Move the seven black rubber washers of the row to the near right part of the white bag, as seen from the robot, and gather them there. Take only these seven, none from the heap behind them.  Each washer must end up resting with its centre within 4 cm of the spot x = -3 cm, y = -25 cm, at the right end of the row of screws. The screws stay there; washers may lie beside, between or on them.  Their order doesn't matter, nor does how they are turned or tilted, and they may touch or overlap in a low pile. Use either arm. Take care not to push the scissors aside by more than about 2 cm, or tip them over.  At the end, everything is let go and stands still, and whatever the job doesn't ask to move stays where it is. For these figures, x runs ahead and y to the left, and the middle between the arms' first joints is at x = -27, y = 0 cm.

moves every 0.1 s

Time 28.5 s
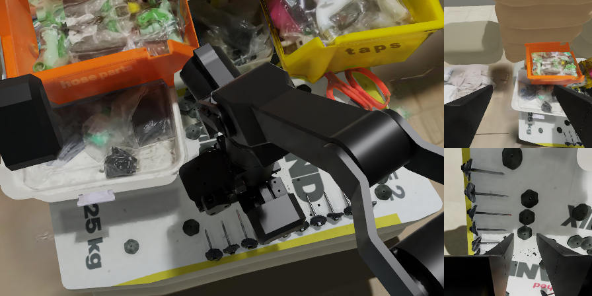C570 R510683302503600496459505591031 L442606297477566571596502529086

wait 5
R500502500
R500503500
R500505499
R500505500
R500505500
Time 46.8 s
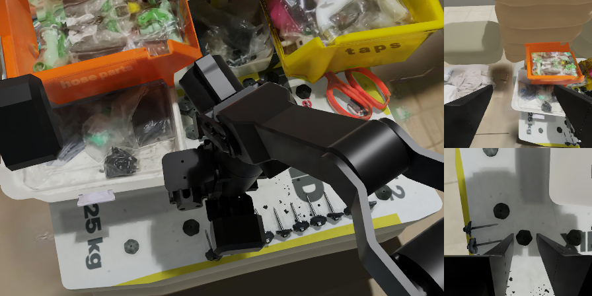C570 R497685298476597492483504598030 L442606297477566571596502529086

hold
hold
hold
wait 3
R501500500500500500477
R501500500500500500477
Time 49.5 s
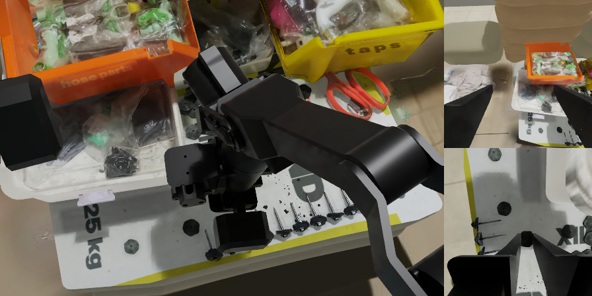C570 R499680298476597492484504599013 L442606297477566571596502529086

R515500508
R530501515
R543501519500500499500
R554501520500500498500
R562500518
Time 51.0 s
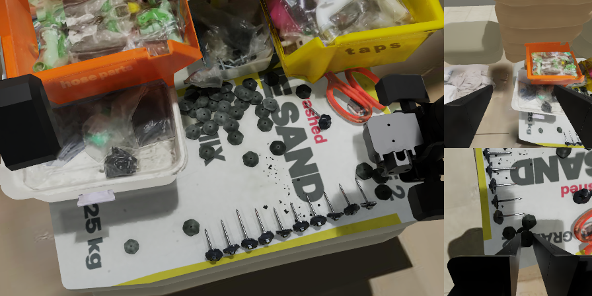C570 R555680308473596492483504599013 L442606297477566571596502529086

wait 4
R500502500
R499504500
R499505500
R499505500
R498505500
R499503500
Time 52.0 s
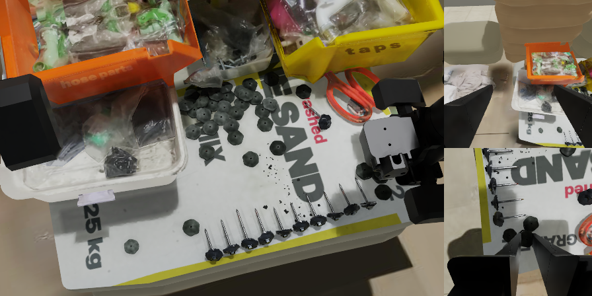C570 R554681307473596491483504598013 L442606297477566571596502529086

hold
hold
hold
hold
R500500500499500501519
R500499501500500501519
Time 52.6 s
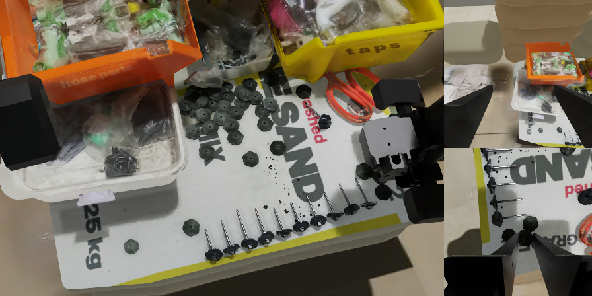C570 R554682307473596491483504599027 L442606297477566571596502529086

R502494501500500500511
R503489500
R502490501
R501496500
hold
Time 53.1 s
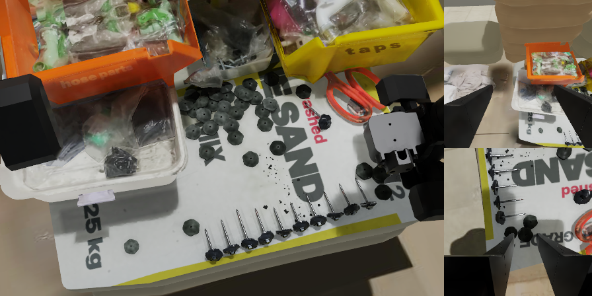C570 R555679307472596490484505599031 L442606297477566571596502529086

hold
R499500501
R496500502500501499500
R490501502500502499500
R483501504500504498500
R478502504499505497500
R474502504499506497500
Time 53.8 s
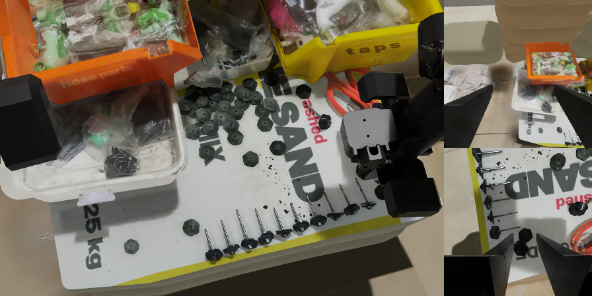C570 R548680309476597491489506599031 L442606297477566571596502529086

R469503502499506497500
R465503501500507498500
R462502500501508498500
R460502498501509498500
R458503496501509498500
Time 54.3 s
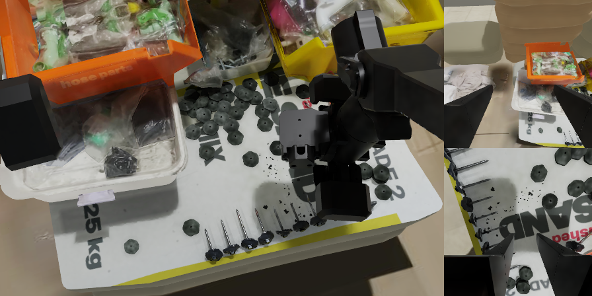C570 R530681308481598495502506600031 L442606297477566571596502529086

R457502493501510499500
R456502490501510500500
R456501487501510500500
R458501484501510501500
R459501483502509502500
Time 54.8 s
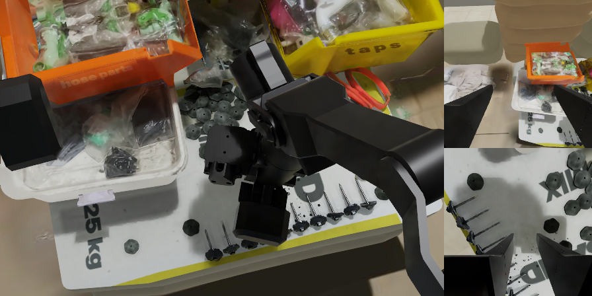C570 R510682302483598501519503598031 L442606297477566571596502529086

R462501482501509502500
R465500481501508503500
R469500481500507503500
R474500482500507503500
R478499483500506503500
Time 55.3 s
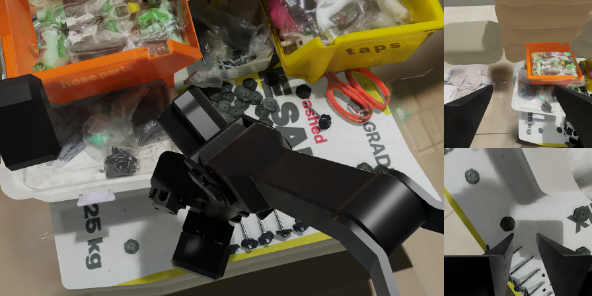C570 R496682293480598505530501595031 L442606297477566571596502529086

R483500486500505502500
R487500489500503502500
R492500494
R496500497
R499499500
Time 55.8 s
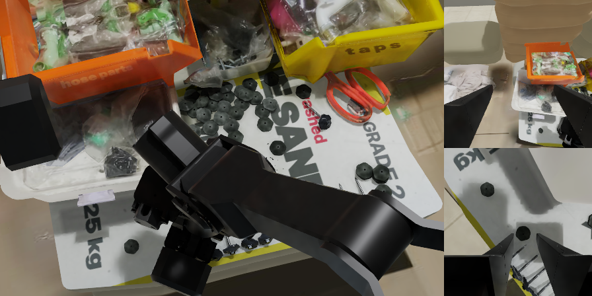C570 R491683289478597506535501594031 L442606297477566571596502529086

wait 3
R499502500
R498503500
R498504500
R499505500
R499505499
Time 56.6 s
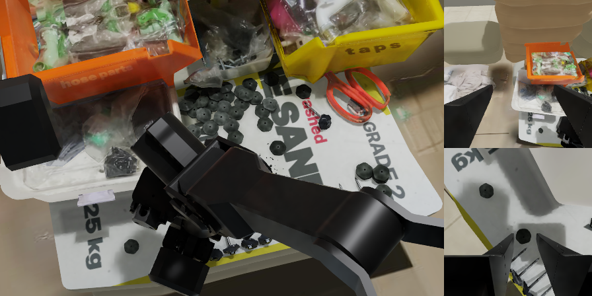C570 R490684289478597507535501594031 L442606297477566571596502529086

R498505499
R499504500
R500502500
hold
hold
hold
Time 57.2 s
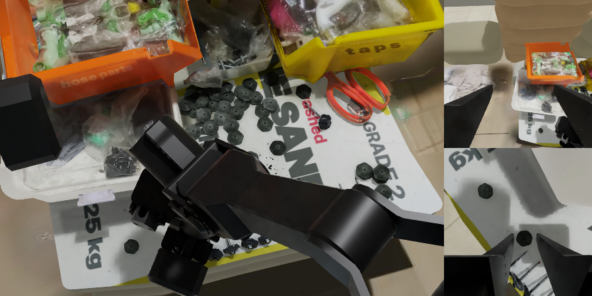C570 R489685289478597507535501594031 L442606297477566571596502529086

R500501500500500500477
R500500500500500500477
R500501499499500500491
hold
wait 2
R502495499500500500504
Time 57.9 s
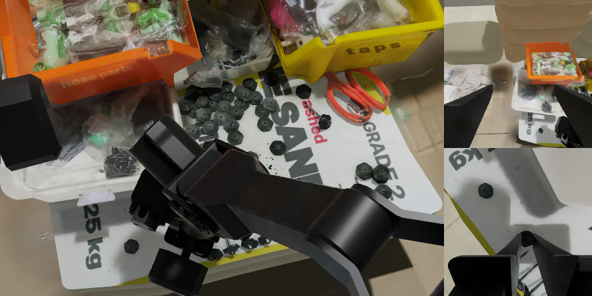C570 R489685289478597506535502594012 L442606297477566571596502529086

R503488499
R504485498
R502489499
R501496500
R500499501
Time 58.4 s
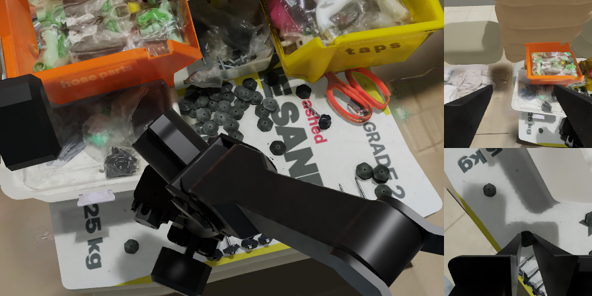C570 R491681288478597506535502594012 L442606297477566571596502529086

hold
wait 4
R502500502
R510500509
R521500518500500499500
R533501524500500497500
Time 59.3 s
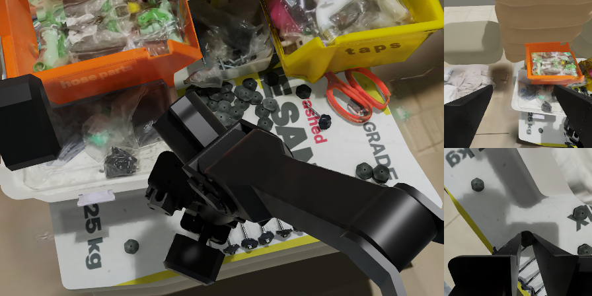C570 R494681292478597506535502594012 L442606297477566571596502529086

R542501528
R551500529499500498500
R558501527
R562501523
R562500518
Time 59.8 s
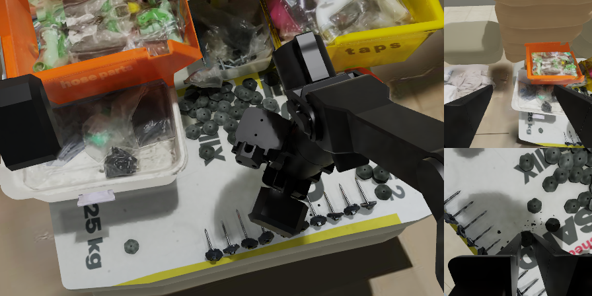C570 R519681306480598505535503594012 L442606297477566571596502529086

R561499512500499501500
R558499506
R552499502500500502500
R542499499501500502500
R531500498
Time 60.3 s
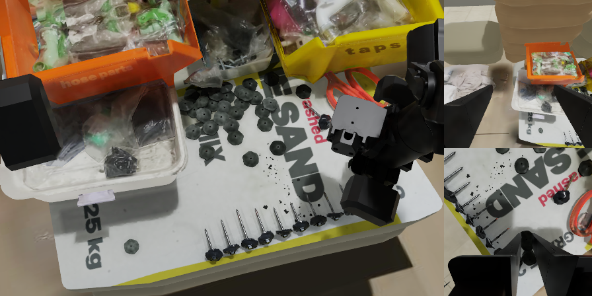C570 R547680309475597505535504594012 L442606297477566571596502529086

R518500498
R507500499
hold
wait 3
R500502500
R500504500
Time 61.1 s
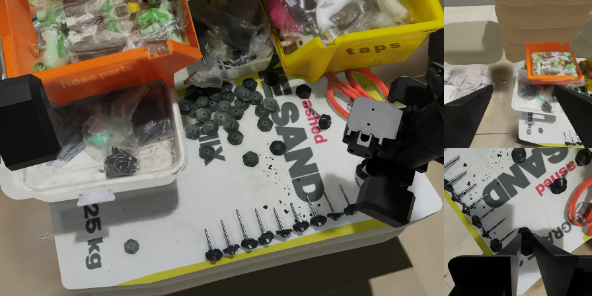C570 R550680309475597505535504594012 L442606297477566571596502529086

R498505500
R498505500
R498504500
R499503500
hold
